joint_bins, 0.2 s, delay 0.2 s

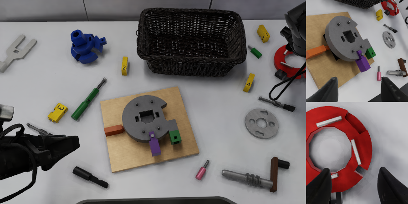R joints 2 121 -94 -36 58 72, 471 -408 96, 22 -48 -85, -81 -58 12, 45. L joints 14 50 -20 -70 60 61, 195 164 194, 49 -72 -49, -34 -67 66, 39. Camera -9 9 698, 50 -1 -87, -1 -100 1

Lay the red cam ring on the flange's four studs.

127 130 127 128 129 128 118 128 128 128 128 128 128 102
